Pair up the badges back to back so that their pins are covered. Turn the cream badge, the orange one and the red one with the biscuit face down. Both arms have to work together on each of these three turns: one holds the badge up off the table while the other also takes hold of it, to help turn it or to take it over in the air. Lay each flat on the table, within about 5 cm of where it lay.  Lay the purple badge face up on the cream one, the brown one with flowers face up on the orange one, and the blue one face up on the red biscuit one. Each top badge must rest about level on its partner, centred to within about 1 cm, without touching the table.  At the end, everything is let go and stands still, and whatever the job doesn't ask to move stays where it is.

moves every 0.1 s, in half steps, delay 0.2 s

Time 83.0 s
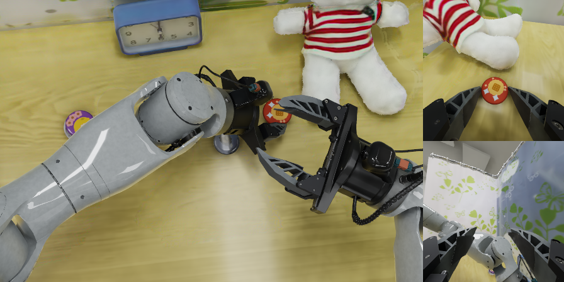C573 R514686312411468532532505595066e573715213 L526756342568570523537495407050e424697273

L469426489461490464490
L463426491461490462490
L463428491461490462490
L463434491459490464490
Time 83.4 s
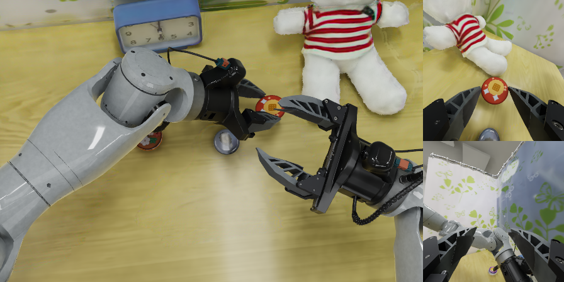C573 R514686312411468532532505595066e573715213 L521744339580559512538465414050e418697271

L462436495459488464490
L462440497459488464490
L462442495459488464490
L464444497459488464490
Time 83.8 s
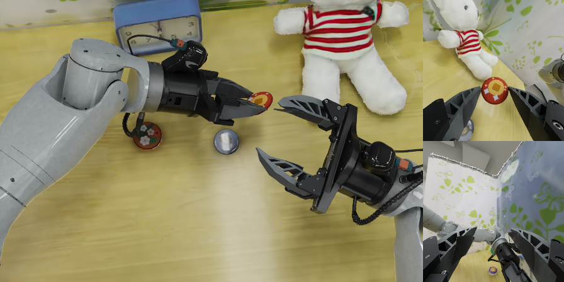C573 R514686312411468532532505595066e573715213 L514730336593538503529433432050e413699267

L466446495459490464490
L468448497459490464490e480504480
L468450499459488464490e476502478
L470460497459490466490
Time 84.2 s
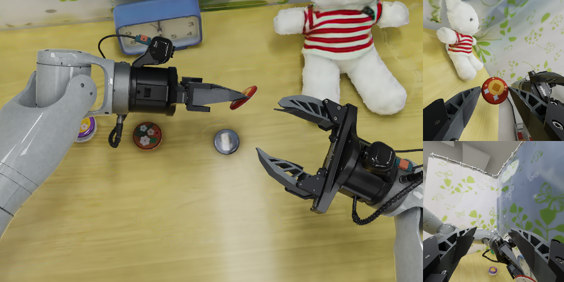C573 R514686312411468532532505595066e573715213 L508716334600508502508408463050e411703261

L476456494459492464490
L478456496459490464490
L480456496459490464490e474500472
R492504517493506493500 L484460495459490464490e468492477
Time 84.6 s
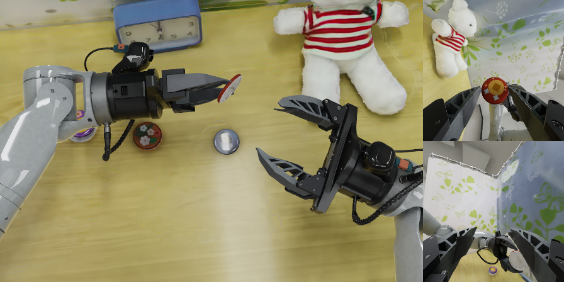C573 R514686312411468532532505595066e573715213 L502707334598484511485401492050e407704256

R485506535485514489500 L493466493459492468490
R477506552480520482500 L499464492459494466490
R472508568472524475500 L501464494461494464490
R469504559474522476500 L504470496465492469490
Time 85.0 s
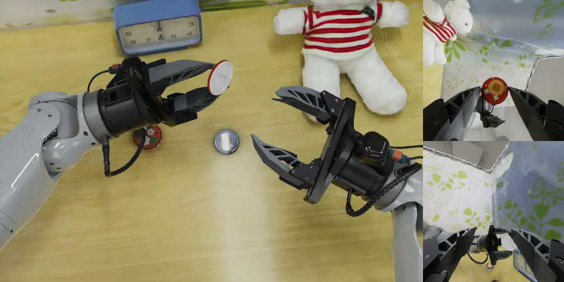C573 R513688318412476541540511591066e573715214 L500699334591466524462409517050e404705251

R466502543480520480500 L507474495468494473490
R472504526487514487500 L507480495478496482490
R475502514493508491500 L504486496485498489490
R487502507496504496500 L502492498495500493490
